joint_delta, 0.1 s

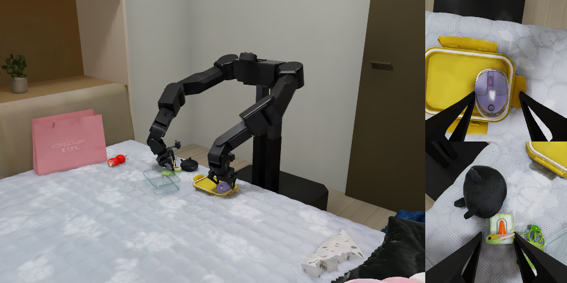R joints -70 17 104 -40 26 60 -57, 493 -154 19, -34 41 -85, 78 62 -1, 56. L joints 75 -19 -115 53 -57 -36 72, 491 191 35, -38 -5 -92, -14 99 1, 78. Camera 1700 1211 818, -70 -63 -34, -67 74 0

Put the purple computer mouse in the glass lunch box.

R504497491503492501505501 L493507503500503500496501
